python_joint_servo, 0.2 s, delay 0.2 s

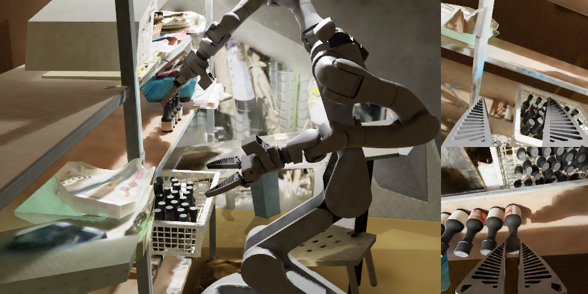R joints 78 -44 -149 -127 -21 1 51, 591 -199 125, 63 -8 -77, 11 99 -1, 26. L joints 142 -17 -10 -167 -17 32 -11, 349 252 2, 92 -2 -39, 11 -94 31, 119. Camera 113 1715 652, 13 -93 -34, -99 -14 0
right.servo_j([1.362, -0.775, -2.594, -2.219, -0.358, 0.019, 0.883])
right.gripper.move(0.026)
left.servo_j([2.473, -0.289, -0.167, -2.916, -0.305, 0.559, -0.189])
left.gripper.move(0.119)

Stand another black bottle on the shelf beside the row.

right.servo_j([1.360, -0.773, -2.592, -2.215, -0.358, 0.021, 0.882])
right.gripper.move(0.037)
